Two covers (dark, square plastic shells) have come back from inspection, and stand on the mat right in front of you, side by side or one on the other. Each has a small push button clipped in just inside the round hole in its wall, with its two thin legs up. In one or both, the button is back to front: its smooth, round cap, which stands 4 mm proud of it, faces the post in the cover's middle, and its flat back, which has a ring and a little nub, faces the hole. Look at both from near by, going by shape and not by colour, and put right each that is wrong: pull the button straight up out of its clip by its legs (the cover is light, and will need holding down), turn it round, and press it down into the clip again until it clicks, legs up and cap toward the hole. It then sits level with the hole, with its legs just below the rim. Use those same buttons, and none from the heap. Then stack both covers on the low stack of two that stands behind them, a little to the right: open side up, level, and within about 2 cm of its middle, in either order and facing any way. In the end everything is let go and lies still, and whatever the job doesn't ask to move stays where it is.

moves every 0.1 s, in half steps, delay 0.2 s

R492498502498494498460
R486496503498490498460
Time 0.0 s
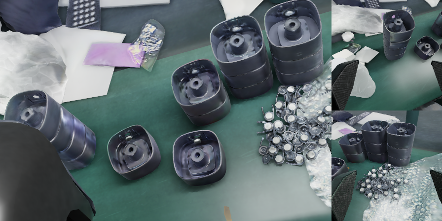C558 R518633306458523588590501543083e509638237 L375615299528556578594501466082e376612231

R470494506494478494475
R453490507493468490494
R433486510491454485500
R419484511491444483500e560458530
R405482513489432481500e571448550
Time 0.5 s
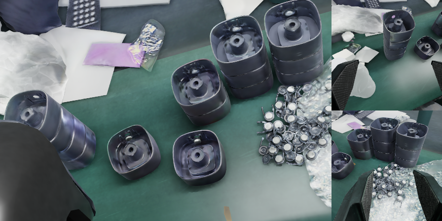C558 R511632308445530578581497558044e515634241 L375615299528556578594501466082e376612231

R397480514489426479500
R397480516493424478500
R399484512491426477500
R401486512493426478500
R403486510495426476500
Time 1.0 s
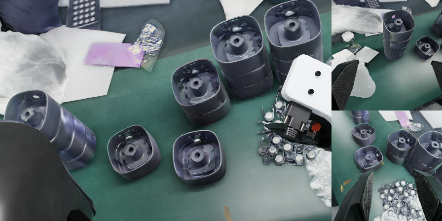C558 R486625314419549532529486595044e527620262 L375615299528556578594501466082e376612231

R405488511497424476500e489412626
R407494511498424474500e460430630
R411500513498426474500
R413506515500426472500
R421506521506428468500
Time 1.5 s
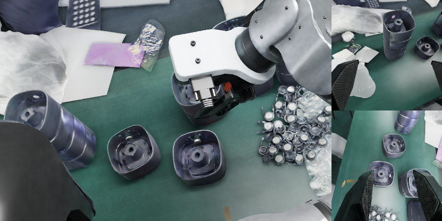C558 R464618316422562487469481593044e523606288 L375615299528556578594501466082e376612231

R424498526514430471500
R440508525518432473500
R453518517515432475500
R475536513519434475500
R493544514523438477500
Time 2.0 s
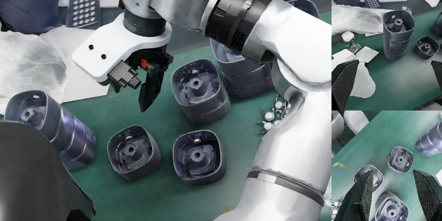C558 R445619319457580458419486557044e501593306 L375615299528556578594501466082e376612231

R518564507529444480500
R530572504535446482500
R540582498541446484500
R542588494545444487500
R540584494543448492500
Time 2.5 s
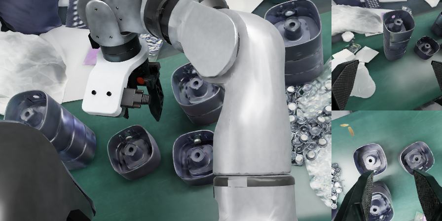C558 R449638317492594466401495509044e489586308 L375615299528556578594501466082e376612231

R536578496540450496500
R528562500536460500500
R522550503532466502500
R512532509524478503500
R505518510518484505500
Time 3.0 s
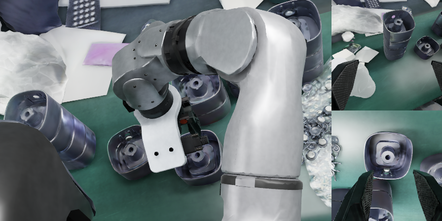C558 R456653313502599486402498478044e493587308 L375615299528556578594501466082e376612231

R499504512514492505500
R495496512510496503500
R493492512506500502500
R493492512
R493492512
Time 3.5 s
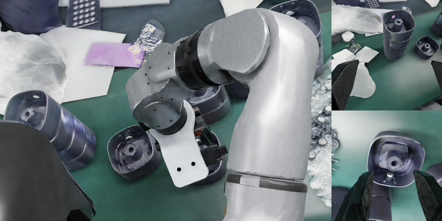C558 R458657313501600491404498471044e495588308 L375615299528556578594501466082e376612231

R493492514
R493492512
R494492508
R496494504
R496496502
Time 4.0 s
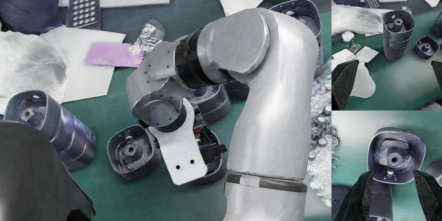C558 R458656314500600493404498472044e495588308 L375616299528556578594501466082e376612231

hold
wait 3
R500502500500486500500
R500502500500472498500
R500506500500438498500
R500508498500414500500
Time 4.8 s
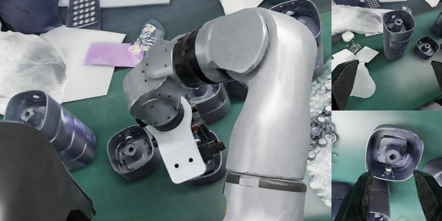C558 R457656315501600494408498460044e493589308 L375616299528556578594501466082e376612231

R504510498500392498500
R506510500500384498500
R508510502500380496500
R510508509504380496500
R507504512506380496500
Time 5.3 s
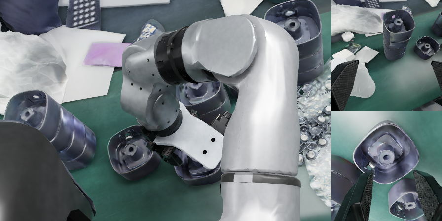C558 R457658313503600493468494406044e490590309 L375616299528556578594501466082e376612231

R505504514508380498500
R501508512508384498500
R506518502504386498500
R515542489494416494500
R527558486488448493500
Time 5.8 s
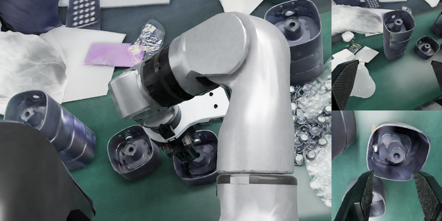C558 R456658317505600505548502412044e486587308 L375616299528556578594501466082e376612231

R524554497494480498500
R516540507500494500500
R514526509
R514516507
R514508507
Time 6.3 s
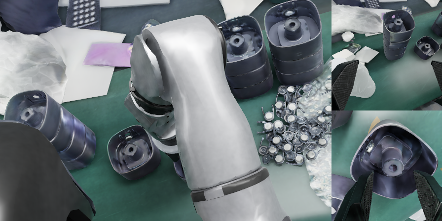C558 R457667314505600500567497426044e475582305 L375616299528556578594501466082e376612231

R514508505e492500498
R514506503500500496460e492500498
R514504503500502496460
R512502505500504498473
R512502505500504496478
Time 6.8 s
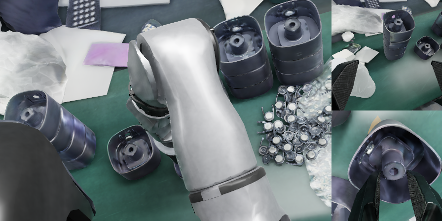C558 R458668315505600500568497427023e474582305 L375616299528556578594501466082e376612231

R508502502500502498478
R506502502500500498478
hold
hold
hold
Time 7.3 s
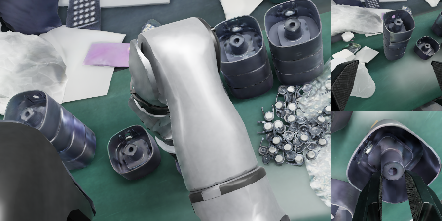C558 R458668315505600500567497426023e474582305 L375616299528556578594501466082e376612231

hold
R502496500 L506502500500504504460
R502492500 L514504501500510506460
R502486498500522500490 L530510500499522514460
R496482496500540502490 L542516500497530520460
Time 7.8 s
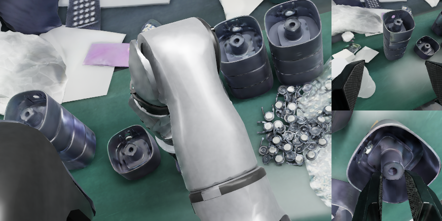C558 R459668316506600501567496426023e474582305 L376616299528556578593502464049e376612231

R494484494500578502490 L558522501498544530463e505488486
R492490494500602502490 L568524502498554536480e502486492
R494494494500622502490e521514511 L584528503504566538500
R494498494500628504490e527522516 L594532501506572540500
R495498490498618504490 L588542503514572543500
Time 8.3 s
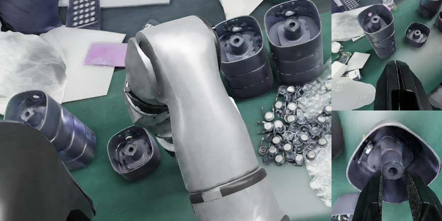C558 R459666315507600499515498401023e475582305 L390620300541564565573518435000e376611230

R489498489498604504490 L584550503520572543500
R488504491498570504490 L580562505530570538500
R488510493498542504490 L578570507536570534500
R490510499500518504490e510518507 L578578507546568529500
R490508501500508504490e510516507 L580582507555570525500
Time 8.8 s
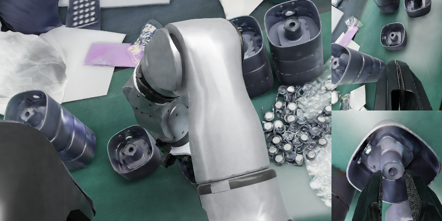C558 R459667313505600495449498414023e479585307 L410630302552569550523546414000e376613231

R490504501 L578588505559566521500
R490504499 L576596498557564523500
R490502497502500504516 L575594492555558521500
R490502497502500504516 L569592488551552519500
R490496497500500504512 L559578485541542514500
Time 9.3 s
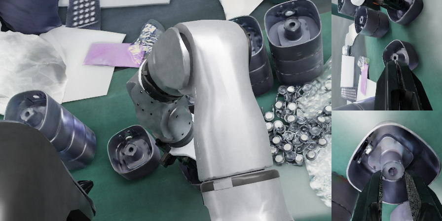C558 R459668313506600494446498416025e480587308 L428646305564556553477579444000e376616234

R490488497 L551568485533536514500
R492472500 L537546486521526509500
R494458504502496502500 L529530488516520507500
R506452502500476502494 L519514489508512502500
R518454501498456502494 L514502493506508500500
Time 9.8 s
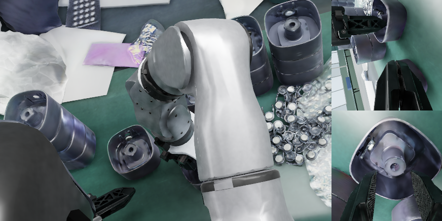C558 R459665314505600496446499416037e481585307 L437658303571549551460587471000e377626240

R529464510500424498500 L510496495
R533472512498402494500 L510492497
R523480513501392486500e512494497 L508492496
R513486513503392480500e494494496 L508492496
R499492510507416484500 L508494496
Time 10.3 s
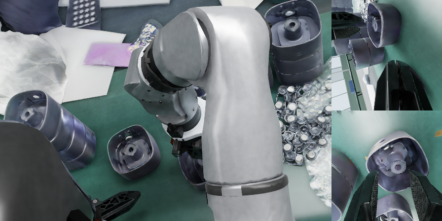C558 R466658315510599495496495400032e485579305 L438660302571549550458587474000e378627240

R496494506507440488500 L506496498
R496496504504468494500 L504498498
R496496504502486498500
R494496504
R494496502
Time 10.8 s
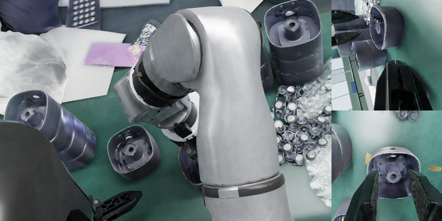C558 R467657316520598503535495407032e483579305 L439659302573548549459588475000e378627240

R494496504
R494496504
R494498502
R496498502
R496498500
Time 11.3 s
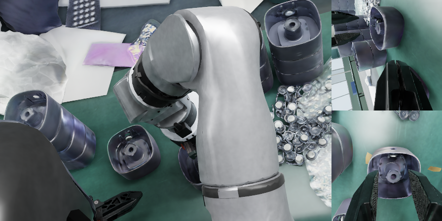C558 R467657316520598503536496407032e483578305 L439659302573548549459588475000e378627240

hold
hold
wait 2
R502504498 L512500507
R502510498 L523500513
R506522494500504500500 L551502527
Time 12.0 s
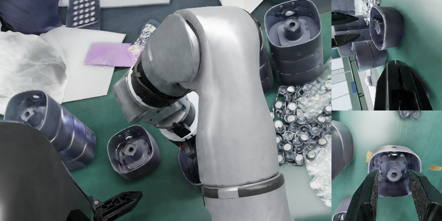C558 R466657316519598503537496407032e483579305 L439659302573548549459588475000e379630241

R509532490 L570506534
R511536491498506500500e486514505 L582510537498504502500
R511536491498506498500e484514505 L580516533496504504500
R510530495498506500500 L562522528494502506500
R510522501 L549524523496502506500
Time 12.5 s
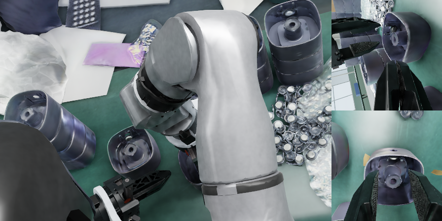C558 R467662315519598504537497407032e482581306 L455658310574546549460589478000e386640249

R510516501 L529522516
R510510503 L519518511
R508506500 L508510506
R508506500 L504504504
R508504500
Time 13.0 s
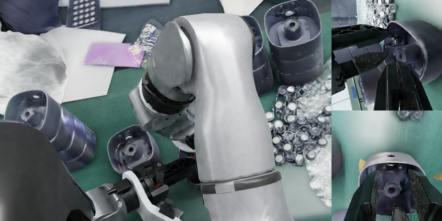C558 R468665315518598503535496406032e481583307 L462662314573549547458587476000e393646255

R508504500e492498498
R506504500e492498498 L504498502
R506504500 L504498502
R504502500
hold
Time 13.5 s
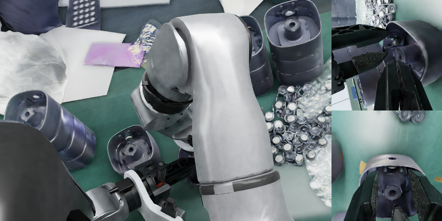C558 R468665315518598504535497406032e481583307 L462662314573549547457587476000e393646256

hold
hold
hold
hold
hold
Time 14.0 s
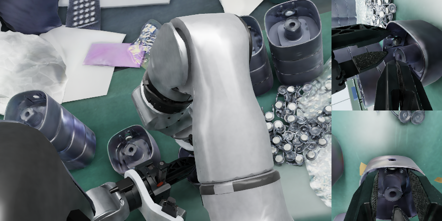C558 R469666315519598503534497406032e481583307 L462662314573549547457587476000e393646256

R500500500500500500468 L500506498
R500500500500500500468 L502512498
R498500500500500500482 L502516498
R498500500500500500482 L502520496
R500500500500500500482 L500518496
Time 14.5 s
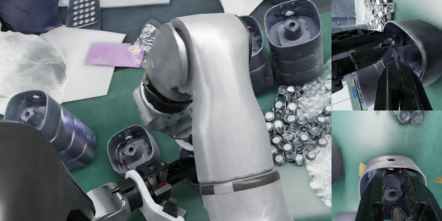C558 R469666315519598503534496406019e481583307 L462664314573548548457587477000e393646256

L500516496
R500496500 L498514494
R500494500 L496514494
R500484500500502500490 L496514494496500504500
R500474502 L496514494496500504500
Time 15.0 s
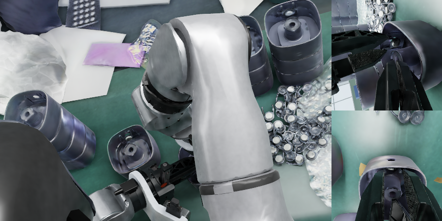C558 R469666315519598503534496406020e481582306 L463664315574546549459589478000e394646256

R498464502500506500490 L496510494494500504500
R498458498 L496504494
R498462496498526508490 L496492494
R500468496497546514490 L496480496496502502500
R498480494497580518490 L496470496
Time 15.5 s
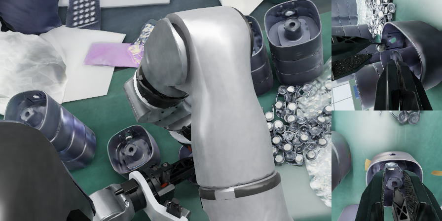C558 R469658316517599501524497403020e484578304 L463664314573549548457587477000e393646256

R494486498501602520490 L496460496
R494494496501618516490 L485460487500502492500
R494498494499624510490 L467468478500502492500
R496500494498628504490e524514505 L448478463500502492500
R496500494498630502490e532516504 L438478456503502490500
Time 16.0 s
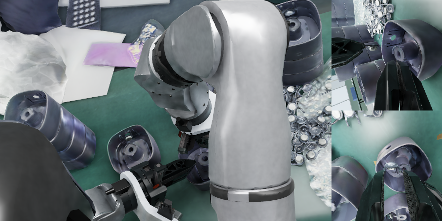C558 R468656315504600496455498411020e490577304 L458661312571552546454585475000e390643253

R494498494498630502490 L434480456505502490500
R488496493498628502490 L436478460505502490500
R496500492496630502490 L454476471505500490500
R496500494498630502490e530512498 L469476484505500490500
R498500496500630500490e528516500 L488478497507500490500
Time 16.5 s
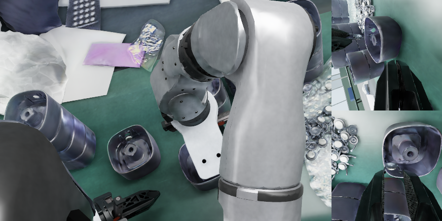C558 R466656315498600494400498498020e495579304 L442662300572552545454585475000e380632242

R494498496500630500490 L496482502504500492500
R494494496500626500490 L502486504502498494500
R496498496498626500490 L502490504
R498506494498602500490 L502490504
R498512494498582500490e501534514 L502490502
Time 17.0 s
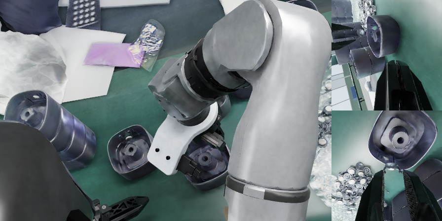C558 R465656316496600498436499576020e497582305 L441660300573550546455586477000e378628240

R500516500500548502490e507534512 L502490502
R498518504502522502490 L502492500
R498512508504506502490
R496510504
R494504502
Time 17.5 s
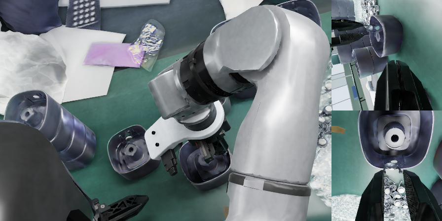C558 R467661316497600499468500595020e497587307 L441659300574549546457587477000e378628240

R494502502
R496500502
R496498502
R496498502
R496498502
R496498502
R496498502
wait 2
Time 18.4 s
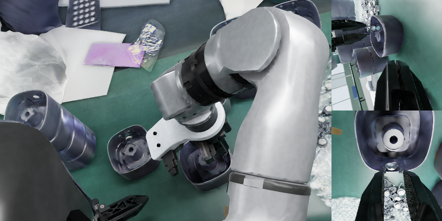C558 R467661316496600499468500595020e497588307 L441659300574549546457587477000e378628240

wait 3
R500504500500494500490
R502508502500488500490
R502514502502490500490
R504516500
R502516500
R502514502
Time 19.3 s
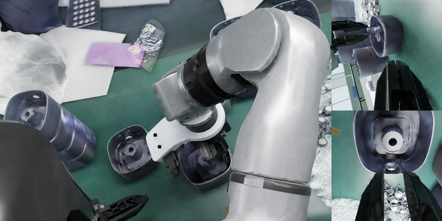C558 R467663316495600498465500594020e497589307 L441659300574549546457587477000e378628240

R502512502
R502512500
R502512500
R502512498
R502514498
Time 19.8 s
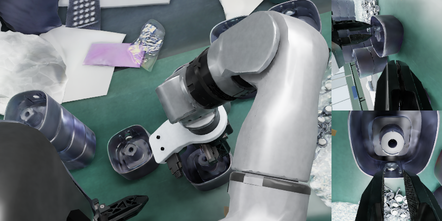C558 R467665317495600499465499594020e497590308 L441659300574549546457587477000e378628240

R502516498
R502514498
R502514498
R502512498
R502512498
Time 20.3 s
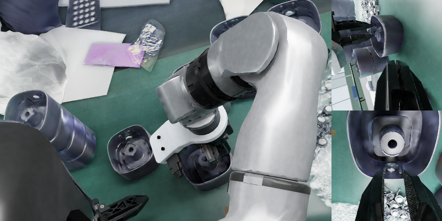C558 R467665317495600499465500594020e497591308 L441659300574549546457587477000e378628240

R502512496
R502510498
R502510498
R502510496
R502510498500496500514
R502510498500496500508
R502510496500496498505
R504506496
hold
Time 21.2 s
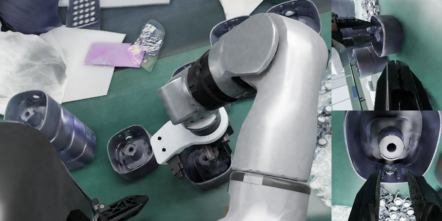C558 R466667316495600499463500593028e496591308 L441659300574549546457587477000e378628240

hold
R498498500
R496496500
R488492495500500500511
R478490495500500502511
R470494492500500502506
